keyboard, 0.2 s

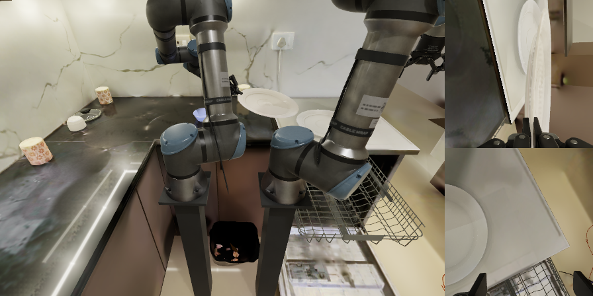R 743 295 867, 10 98 18, 88 0 -48, 88. L 79 421 1074, 84 43 -34, 40 -90 -17, 6. Camera 581, -1 58 82, 100 3 0

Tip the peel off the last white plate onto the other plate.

L> d60 f9 q1 l1 x6
